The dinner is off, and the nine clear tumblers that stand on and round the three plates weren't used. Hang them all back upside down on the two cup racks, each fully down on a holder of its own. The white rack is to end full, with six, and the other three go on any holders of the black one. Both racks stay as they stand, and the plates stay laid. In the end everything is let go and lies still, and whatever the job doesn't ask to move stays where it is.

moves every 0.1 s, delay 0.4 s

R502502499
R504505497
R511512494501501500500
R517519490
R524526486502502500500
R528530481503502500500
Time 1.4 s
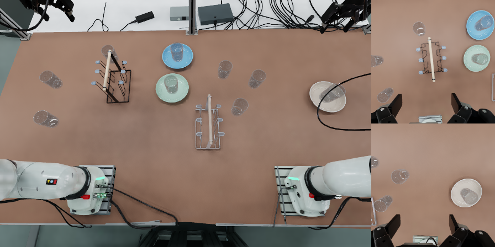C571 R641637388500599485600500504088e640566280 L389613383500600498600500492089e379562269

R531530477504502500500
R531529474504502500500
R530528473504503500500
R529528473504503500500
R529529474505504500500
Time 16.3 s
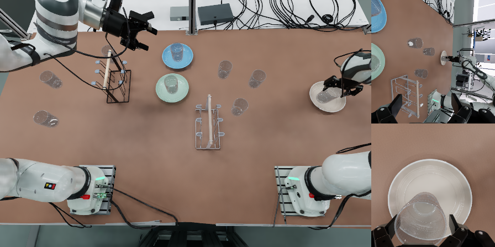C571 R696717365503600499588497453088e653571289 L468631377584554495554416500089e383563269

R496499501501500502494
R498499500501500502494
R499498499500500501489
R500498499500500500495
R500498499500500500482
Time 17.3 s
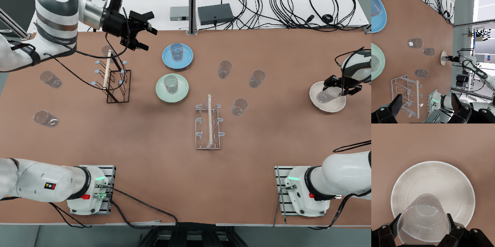C571 R695717366500600500588500453080e653571289 L468631377584554495554416500089e383563269

R494472499501499501490 L515503499500500495500
R490459500501499503490 L524504499500500493500
R490460500502499503490 L524504500500499493500
R483457500503498505490 L528505501500499492500
R477458500505497508490 L531505502500499490500
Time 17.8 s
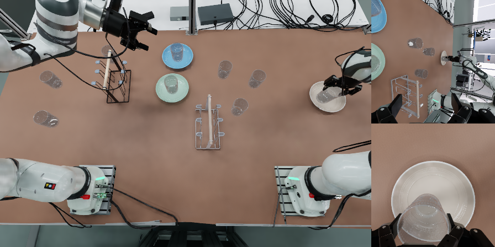C571 R694716366500600500588500453080e653570288 L469631377584554495554416500089e383563269

R472460498505497509490 L533506503499499490500
R466463497506496511490 L534508504499500490500
R462466496506496513490 L535509505499500490500
R458468496507495514490 L536508506499499490500
R469478495505497510490 L528507507499499492500
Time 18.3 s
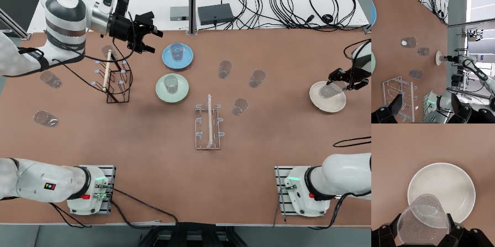C571 R688701368493600503589508456080e650567279 L476632375588547496547412499089e384563270

R468480495505497510490 L528506506499499492500
R463480495505497511490 L529505506499499492500
R456479496506496514490 L533505506499499491500
R466482496505497510490 L528505506499499493500
R464482497505497510490 L529506506499500493500
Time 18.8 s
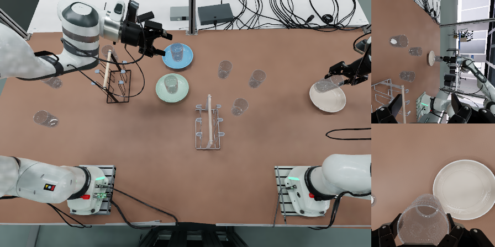C571 R676691369477597510589525462080e647564271 L485635374592539496539408499089e386564273

R460481497505497511490 L531506507499499492500
R453480498506496514490 L534505508500499491500
R464484497504497511490 L530504508500499493500
R464484497504497511490 L531505508499499493500
R461483497504497512490 L533504510499499492500
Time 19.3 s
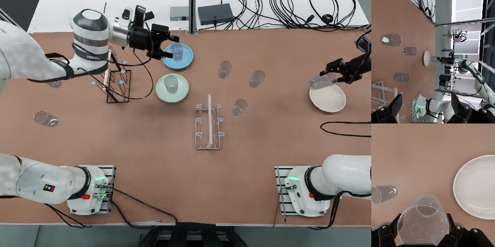C571 R663685370462592514586540468080e645563267 L492636373594533497533406499089e387565276

R455481498505497514490 L536503510499499491500
R465485497504498511490 L531503511499499493500
R464484496504497511490 L532504511499499493500
R461483496504497513490 L533504511499499493500
R455481497504497515490 L536504510499499492500
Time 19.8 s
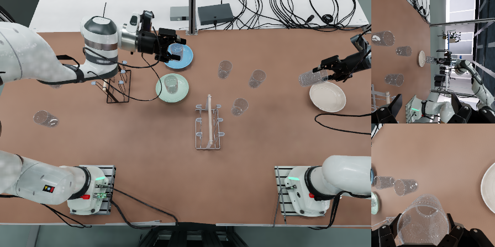C571 R650680370449584516581554475080e644562265 L499638372596528497528404499089e389566278

R466485497503498511490 L531504510499499493500
R465485497502498511490 L532504510499499493500
R462483497503497513490 L533504511499499493500
R455481497503497515490 L536504511499499492500
R466486497502498511490 L532504510499499493500
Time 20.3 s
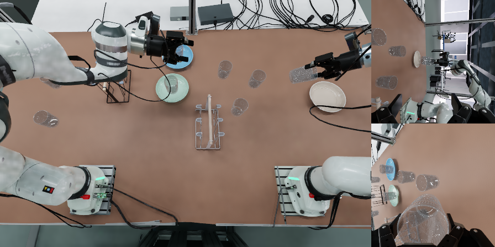C571 R636675371435574517572567482080e644562264 L506640372597522497522403499089e391568282

R466487497502498512490 L533505510499499493500
R463485498502497513490 L534505510499499493500
R457483499502497515490 L537505510499498493500
R467489499501498511490 L531504510499498494500
R465491500500497512490 L533505510499498494500
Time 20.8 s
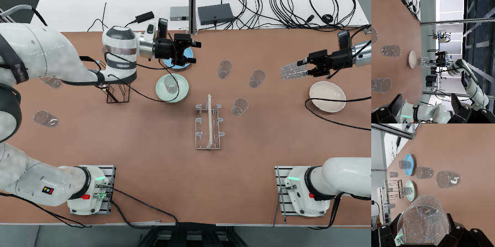C571 R621669372423562516561578488080e643562264 L515641371599517497517401499089e394571286

R462491500500497513490 L533505510499499494500
R457489501500496516490 L536505510499498494500
R468494502499497512490 L531504510499498494500
R467493503499497512490 L533505510499498494500
R464490505499497513490 L534505510499499494500
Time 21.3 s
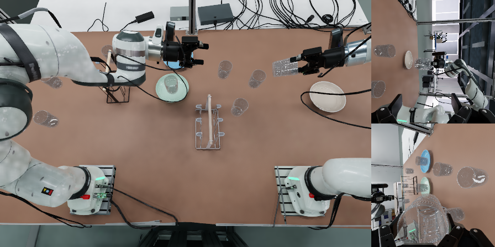C571 R608662371413548514548588494080e643562265 L522643371599512497512401498089e397573290

R458486506500496516490 L537505510499498494500
R467491506499496512490 L532505511498498495500
R466492506499496512490 L533505510498498495500
R464490507499496513490 L534505510498498495500
R460488507499496515490 L535504510499498494500
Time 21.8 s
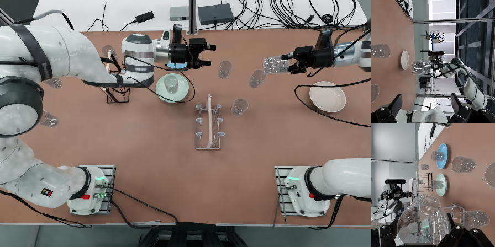C571 R595657371407534511534594498080e642563269 L529644371600509497509400498089e400576293

R467492506498496512490 L531504510499498495500
R471494506498496510490 L529505510499498495500
R475495506498497509490 L527505510498498495500
R478494507498498508490 L525504510498498495500
R480496506498498507490 L524504510498498496500
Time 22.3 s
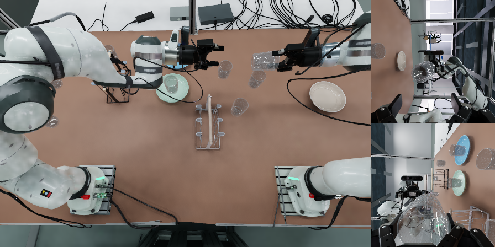C571 R582652371402518507518598501080e641564274 L537644370600506498506400498089e404580296

R483497505498498506490 L522503510499498496500
R485498504498498506490 L520503509499498496500
R489500504498499504490 L517503509499498497500
R490501504497499504490 L517503509498498497500
R490501504497499504490 L517503508498498497500
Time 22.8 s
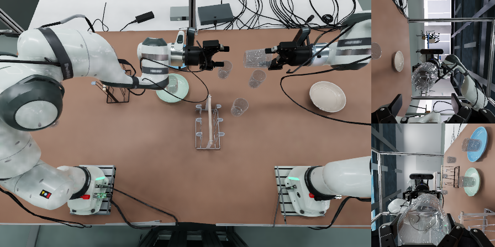C571 R573648372400507503507600502080e640566279 L543645371600504498504400498089e406582298

R489500504497499504490 L518503508498498497500
R488500504498498504490 L518503508498498497500
R490501504498499503490 L516503508498498497500
R493502504498499502490 L514503508498498497500
R495503504 L513504508498498497500
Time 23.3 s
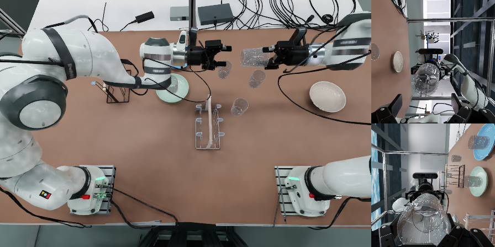C571 R570647372400503502503600502080e640566281 L544645371600503498503400498089e407584299

R496503504 L512504508498498497500
R497503504 L512503508498498497500
R497503504497499501490 L511504507499498497500
R497504503 L508503505
R498503503 L505502504
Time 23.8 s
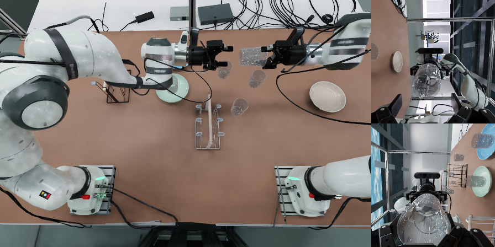C571 R568646372400501501501600502080e640567282 L546645371600503498503400498089e408584299

R500501502 L501499502
L499497501
R502498500 L498497499
R501497499 L497498498
R500498499 L497499497
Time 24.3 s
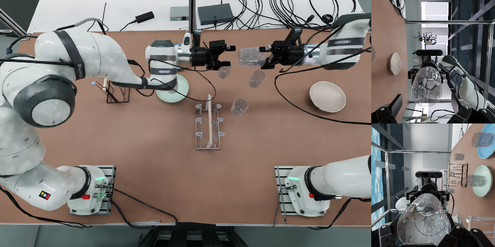C571 R567648373400500500500600501080e639567284 L549647373600500500500400500089e410587302

R500498498 L497499497
R500499498 L497499497
R500499498 L497499497
R500499498 L497499497
R500499498 L497499498
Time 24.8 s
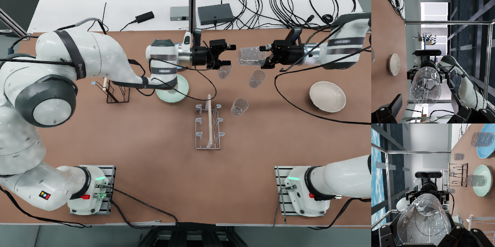C571 R567648373400500500500600500080e639568284 L549646373600500500500400499089e410588302

R500499498 L497499497
R500499498 L497500498
R500499498 L498500498
L498500499
hold
R500501498
R500502498
R500502498
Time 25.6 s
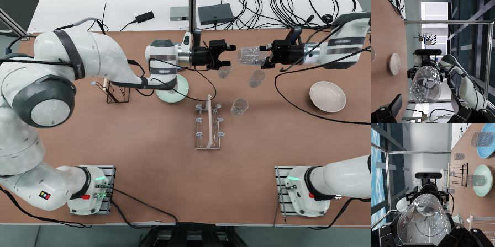C571 R567647373400500500500600500080e639568284 L549646373600500500500400499089e410587301

R500502498
R500502499
hold
hold
hold
